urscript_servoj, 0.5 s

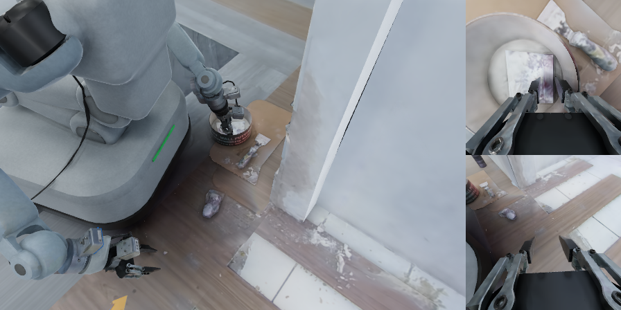R joints -122 67 61 107 5 -1 -48, 172 -353 175, 54 39 -74, 58 -81 0, 50. L joints 94 -60 -7 -106 -69 24 -52, 195 241 35, 25 10 -96, 38 -93 0, 29. Camera 459 -566 1058, -18 56 -81, 95 31 0
servoj([-2.1215, 1.1647, 1.0638, 1.8591, 0.0923, -0.0099, -0.8437]) # right
rq_move(129) # right
servoj([1.6372, -1.0555, -0.1274, -1.8479, -1.2053, 0.4200, -0.9160]) # left
rq_move(182) # left

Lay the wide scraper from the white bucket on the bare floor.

rq_move(127) # right
servoj([1.6327, -1.0532, -0.1232, -1.8403, -1.2102, 0.4235, -0.9131]) # left
rq_move(255) # left
